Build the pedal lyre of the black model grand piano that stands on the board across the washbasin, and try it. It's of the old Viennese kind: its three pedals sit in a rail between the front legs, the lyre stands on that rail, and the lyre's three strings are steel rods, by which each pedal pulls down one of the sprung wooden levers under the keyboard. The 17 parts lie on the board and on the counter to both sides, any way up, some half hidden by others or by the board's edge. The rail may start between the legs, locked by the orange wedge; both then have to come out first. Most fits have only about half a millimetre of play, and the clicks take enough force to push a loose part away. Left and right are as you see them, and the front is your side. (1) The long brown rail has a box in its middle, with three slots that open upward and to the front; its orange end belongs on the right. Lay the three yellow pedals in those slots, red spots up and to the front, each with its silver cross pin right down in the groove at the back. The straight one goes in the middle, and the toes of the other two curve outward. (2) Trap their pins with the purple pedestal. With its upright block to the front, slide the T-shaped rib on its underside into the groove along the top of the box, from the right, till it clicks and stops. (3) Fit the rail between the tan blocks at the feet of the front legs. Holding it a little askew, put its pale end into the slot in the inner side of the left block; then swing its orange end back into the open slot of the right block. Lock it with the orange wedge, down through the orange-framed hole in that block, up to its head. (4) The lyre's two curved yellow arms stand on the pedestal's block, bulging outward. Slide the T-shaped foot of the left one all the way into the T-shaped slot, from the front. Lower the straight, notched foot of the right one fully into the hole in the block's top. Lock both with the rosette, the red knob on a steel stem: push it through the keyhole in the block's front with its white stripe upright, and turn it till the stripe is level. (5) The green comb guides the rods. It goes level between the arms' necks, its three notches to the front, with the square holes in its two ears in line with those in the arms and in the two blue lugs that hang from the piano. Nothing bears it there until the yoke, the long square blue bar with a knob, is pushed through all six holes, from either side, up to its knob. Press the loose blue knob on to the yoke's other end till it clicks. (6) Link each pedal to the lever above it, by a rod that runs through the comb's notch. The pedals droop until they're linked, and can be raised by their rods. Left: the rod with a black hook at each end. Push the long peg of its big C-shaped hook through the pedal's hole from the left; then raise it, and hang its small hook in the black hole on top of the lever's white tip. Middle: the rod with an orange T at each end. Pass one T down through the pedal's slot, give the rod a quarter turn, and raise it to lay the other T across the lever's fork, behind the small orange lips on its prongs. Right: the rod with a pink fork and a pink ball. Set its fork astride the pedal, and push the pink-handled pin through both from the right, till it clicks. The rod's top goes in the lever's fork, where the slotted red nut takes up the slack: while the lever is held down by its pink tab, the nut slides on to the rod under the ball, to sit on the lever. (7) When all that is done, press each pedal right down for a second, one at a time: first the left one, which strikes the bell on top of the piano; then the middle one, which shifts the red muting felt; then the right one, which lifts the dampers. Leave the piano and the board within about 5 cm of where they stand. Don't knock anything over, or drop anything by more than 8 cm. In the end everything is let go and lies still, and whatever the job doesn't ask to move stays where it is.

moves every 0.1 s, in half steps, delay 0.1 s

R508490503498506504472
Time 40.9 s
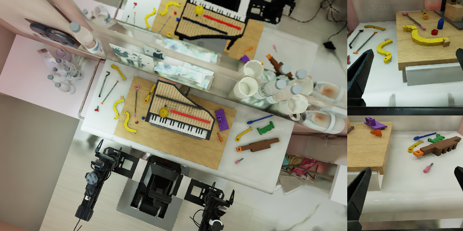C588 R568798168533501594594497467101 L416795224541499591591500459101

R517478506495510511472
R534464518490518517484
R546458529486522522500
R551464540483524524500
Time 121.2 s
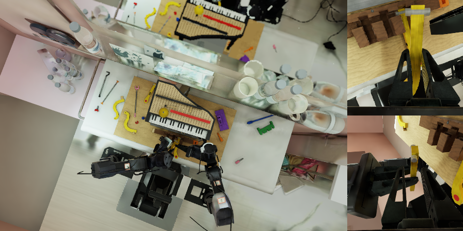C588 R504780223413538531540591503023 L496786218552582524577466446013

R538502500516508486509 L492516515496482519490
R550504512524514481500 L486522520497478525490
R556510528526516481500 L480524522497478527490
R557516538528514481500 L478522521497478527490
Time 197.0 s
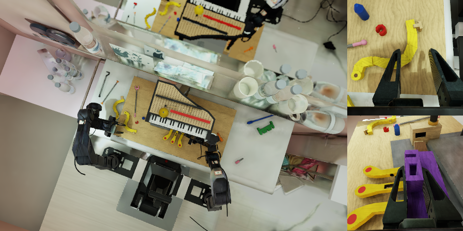C588 R507792245410518540542503591018 L430797244574565480471503404033

R506480501506502501490
R506480503506502501490
R506480501506502501490
R506480501506502501490
R506480501506500501490
R506480501
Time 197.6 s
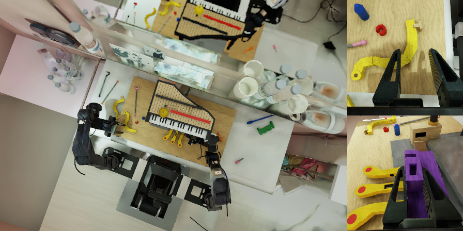C588 R507792245410518541542502591018 L430797244574565480471503404033

R506480503506502499490
R506480503506502499490
R506478503506502501490
R506478501506500501490
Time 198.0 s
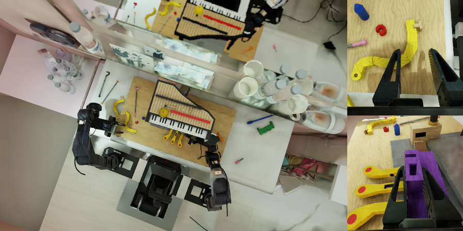C588 R507792245410518540541502591018 L430797244574565480471503404033

R506480501
R506480503506502501490
R507474505506502503490
R507466507511502507490
R509462509513502507490
R509468505513502505490
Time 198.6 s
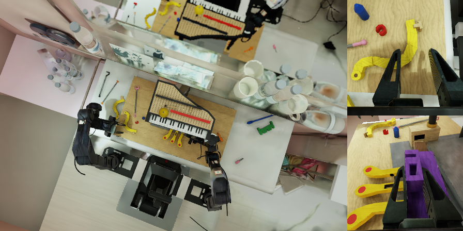C588 R507791245410516541542503591018 L430797244574565480471503404033

R506472503510502503490
R506476501508502501490
R506476501508500501490
R506474501508500501490
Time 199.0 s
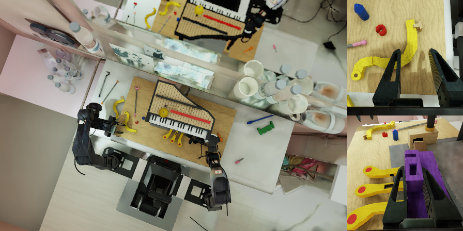C588 R508790246410514542542502591018 L430797244574565480471503404033

R506474503508502501490
R506474503508502501490
R506474501508500501490
R506474501508500501490
R506474503508502501490
R506474503508502501490
R506472503508500501490
R506472501508500501490
R506472503510502501490
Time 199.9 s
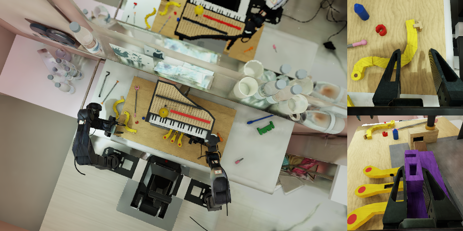C588 R508790246410515542542503591018 L430797244574565480471503404033

R506474501510502501490
R506474501510500501490
R506472501508500501490
R506472501508500501490
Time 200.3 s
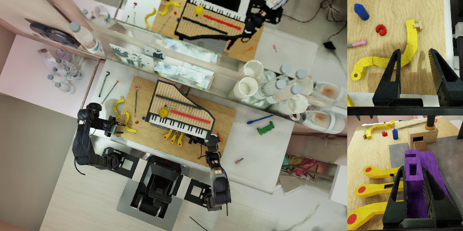C588 R508790246410515542543503590018 L430797244574565480471503404033

R506472501510500501490
R506472501510502501490
R506472503510502501490
R506470501510500501490
R504470502510500501490
R506470501510500501490
R506472501510500503490
R506472501510500503490
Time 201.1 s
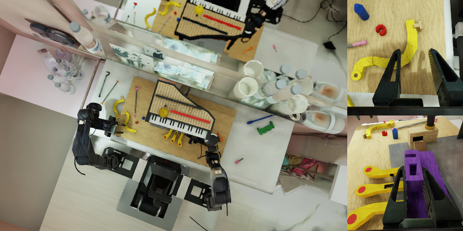C588 R508790246410515542542502591018 L430797244574565480471503404033

R506472501508502501490
R506476501508502501490
R506474501508500501490
R506472501508500501490
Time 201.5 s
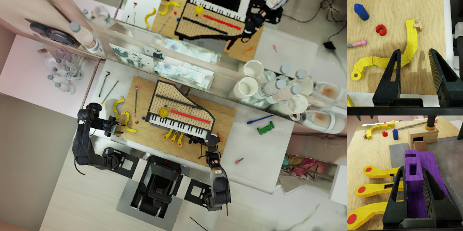C588 R508790246410515542542502591018 L430797244574565480471503404033

R506472503508502501490
R506472503510502501490
R506472501510500501490
R504468502510500501490
R504466502512500501490
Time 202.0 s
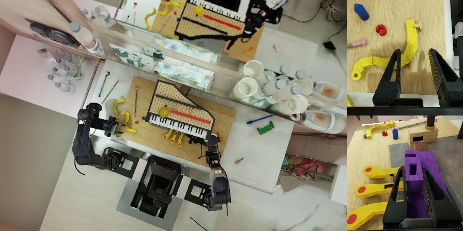C588 R508791246410515542542503590018 L430797244574565480471503404033

R504464502514500502490
R504464502514500502490
R504468500512500501490
R504472500508500501490
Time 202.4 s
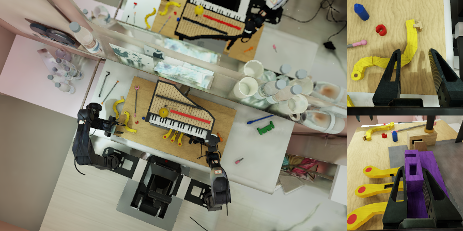C588 R508789246410514542542500591018 L430797244574565480471503404033

R504472500508500501490
R504470500510500501490
R504470500510500501490
R506470499510500501490
R506470499510500501490
R504470500510500501490
R504470500508500501490
R504470500508500501490
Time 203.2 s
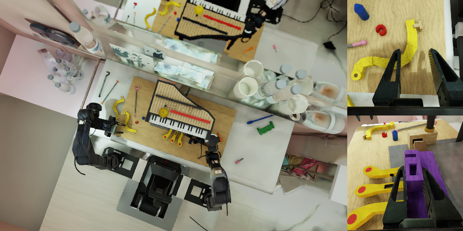C588 R508790246410514542542501591018 L430797244574565480471503404033

R504468502510500501490
R504468502510500503490
R506468499510500503490
R506470499510500501490
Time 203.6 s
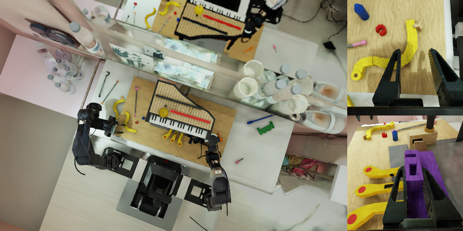C588 R507789246410514542542501591018 L430797244574565480471503404033

R504474500510500501490
R504472500510500501490
R504470500510500501490
R504472500508500501490
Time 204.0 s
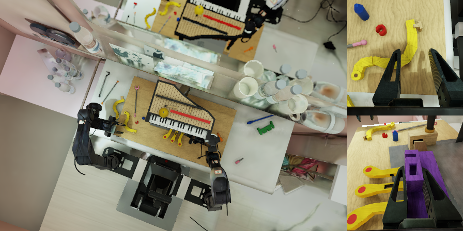C588 R507790246410514542542501591018 L430797244574565480471503404033

R506472501508500501490
R506470501510500501490
R504470502510500501490
R504470502510500501490
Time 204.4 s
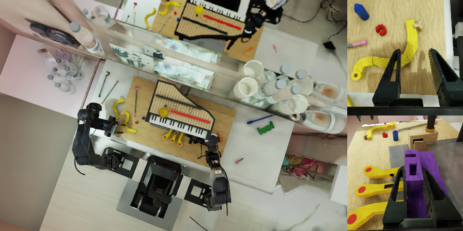C588 R507790246410514541542501591018 L430797244574565480471503404033

R504470500510500501490
R504472500510500501490
R504472500510500501490
R502472500508502503490
R498472500508502503490
R496472500510500501490
R494472501510498501490
R494472503508500501490
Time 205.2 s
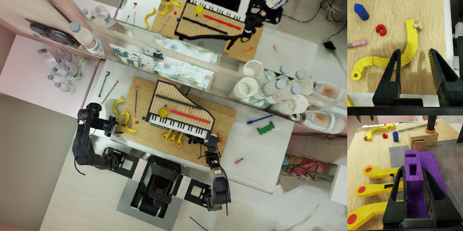C588 R507789246410514542542501591018 L430797244574565480471503404033

R495474505508500501490
R493472505508500501490
R493474507508500503490
R493474505508500503490
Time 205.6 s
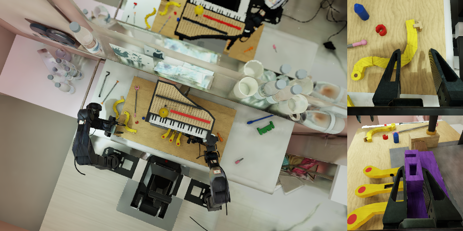C588 R505789247410514541542501591018 L430797244574565480471503404033

R495474505510500501490
R496472502510500501490
R500500500500500500490
hold
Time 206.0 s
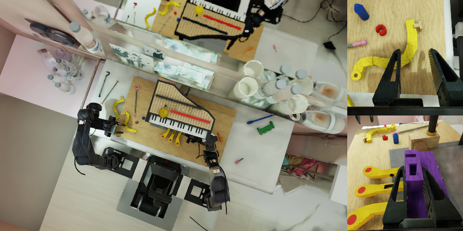C588 R505789247410514541542501591018 L430797244574565480471503404033

R500494500
R500492500
R502488504504496500490
R505484507506492499490
R508488513504490500490
R506490515504488500490
R506490513504492500490
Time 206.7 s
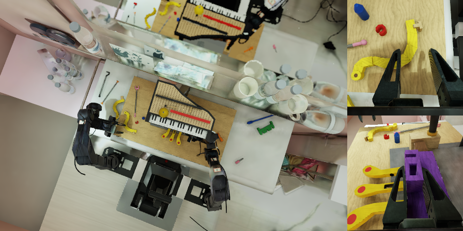C588 R505789248408514536536500593018 L430797244574565480471503404033

R506488513504492500490
R505488511504488500490
R505488511504492502490
R505490511502494502490
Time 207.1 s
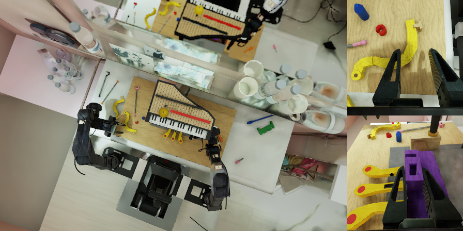C588 R506789250406514530531500595018 L430797244574565480471503404033

R507490511504494500490
R505490509504496500490
R505490505
R504490504
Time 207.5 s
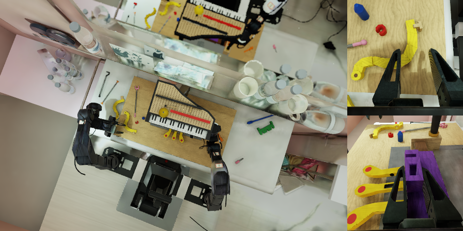C588 R507789251405514526527500596018 L430797244574565480471503404033

R504490504
R504490504
R502490504
R502490504
R504490504
R504490502504500500514
R504490500502500500510
R502490500502500500506
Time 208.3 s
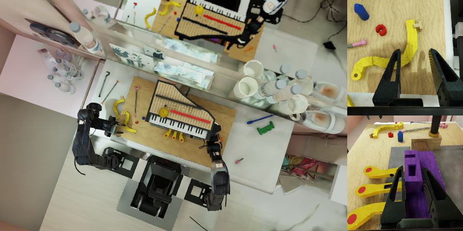C588 R507789251405514526527500596024 L430797244574565480471503404033

R502490498
R504480498
R504470498
R499460494
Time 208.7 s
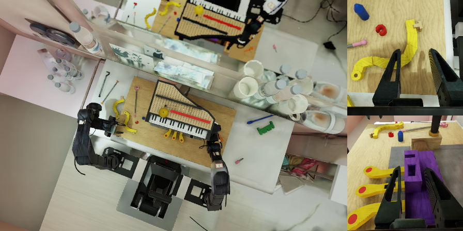C588 R507789251405515526526501596028 L430797244574565480471503404033

R497450490
R493458475
R492470465
R491480461
